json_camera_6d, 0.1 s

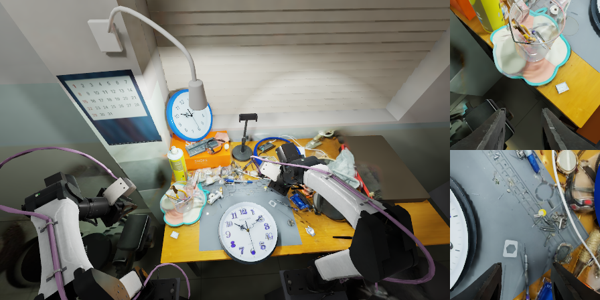R 200 145 780, -16 39 91, 54 -74 41, 36. L -310 178 630, 43 17 89, 73 52 -45, 27. Camera 822, 0 -65 -76
{"right": {"position": [0.200, 0.145, 0.780], "rotation": [-0.827, -0.554, 0.094, 0.539, -0.735, 0.411], "gripper": 0.036}, "left": {"position": [-0.310, 0.178, 0.630], "rotation": [0.537, -0.838, -0.098, 0.728, 0.519, -0.448], "gripper": 0.027}}

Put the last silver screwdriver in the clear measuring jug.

{"right": {"position": [0.239, 0.180, 0.798], "rotation": [-0.855, -0.473, 0.213, 0.515, -0.725, 0.458], "gripper": 0.037}, "left": {"position": [-0.310, 0.178, 0.630], "rotation": [0.535, -0.839, -0.100, 0.729, 0.518, -0.448], "gripper": 0.028}}
